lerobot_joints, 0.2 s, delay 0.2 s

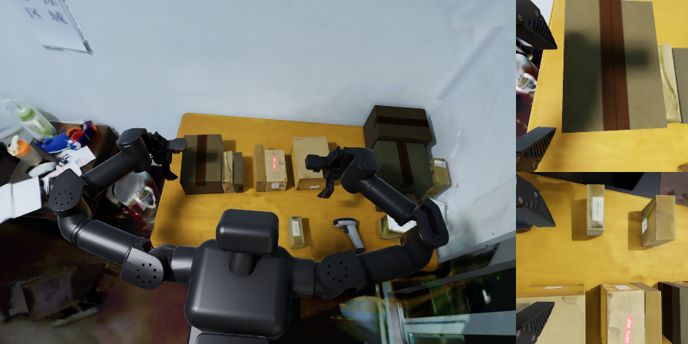R joints -88 -74 84 -123 -17 43 81, 411 -255 192, -3 20 -98, 99 13 0, 108. L joints -123 73 -127 -109 24 35 -61, 465 352 154, 18 -14 -97, -98 -11 -16, 108. Camera -137 -35 1259, 48 2 -88, 9 -100 2
{"right_j1.pos": -88.1, "right_j2.pos": -73.7, "right_j3.pos": 83.8, "right_j4.pos": -122.9, "right_j5.pos": -17.3, "right_j6.pos": 43.0, "right_j7.pos": 81.3, "right_grip.pos": 100, "left_j1.pos": -123.3, "left_j2.pos": 73.4, "left_j3.pos": -126.9, "left_j4.pos": -109.0, "left_j5.pos": 24.0, "left_j6.pos": 35.3, "left_j7.pos": -61.2, "left_grip.pos": 100}

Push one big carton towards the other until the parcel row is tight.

{"right_j1.pos": -88.1, "right_j2.pos": -73.7, "right_j3.pos": 83.8, "right_j4.pos": -122.9, "right_j5.pos": -17.3, "right_j6.pos": 43.0, "right_j7.pos": 81.3, "right_grip.pos": 100, "left_j1.pos": -119.6, "left_j2.pos": 77.1, "left_j3.pos": -125.9, "left_j4.pos": -99.6, "left_j5.pos": 20.6, "left_j6.pos": 23.2, "left_j7.pos": -61.3, "left_grip.pos": 100}
